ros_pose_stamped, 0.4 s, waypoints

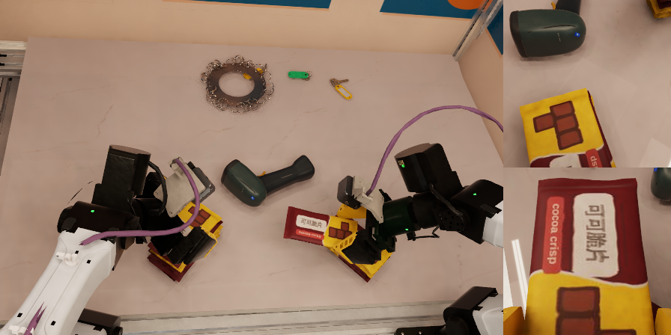R 177 -108 121, 17 68 -72, 95 -30 -6, 66. L 203 151 136, 38 -68 -62, -86 -51 3, 92. Camera -239 205 887, 58 -18 -80, -10 -98 14
right_pose: {position: {x: 0.1770, y: -0.1085, z: 0.1207}, orientation: {x: -0.754, y: -0.538, z: -0.287, w: 0.243}}
right_gripper: {position: 0.0657}
left_pose: {position: {x: 0.2029, y: 0.1508, z: 0.1360}, orientation: {x: 0.786, y: -0.440, z: 0.370, w: 0.228}}
left_gripper: {position: 0.0924}

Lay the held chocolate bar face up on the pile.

right_pose: {position: {x: 0.1492, y: -0.1300, z: 0.1057}, orientation: {x: -0.815, y: -0.440, z: -0.328, w: 0.186}}
right_gripper: {position: 0.0249}
left_pose: {position: {x: 0.1867, y: 0.1790, z: 0.1064}, orientation: {x: 0.835, y: -0.358, z: 0.382, w: 0.170}}
left_gripper: {position: 0.0930}
